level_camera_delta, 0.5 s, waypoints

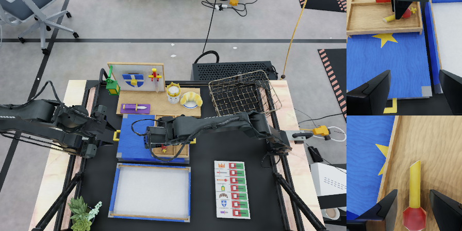R -48 800 248, -32 93 20, 94 28 19, 33. L -236 700 232, 65 75 -5, -8 0 -100, 50. Camera 910, 0 91 42, 100 0 0

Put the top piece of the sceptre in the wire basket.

R498506500500500500467 L501500500500499500501
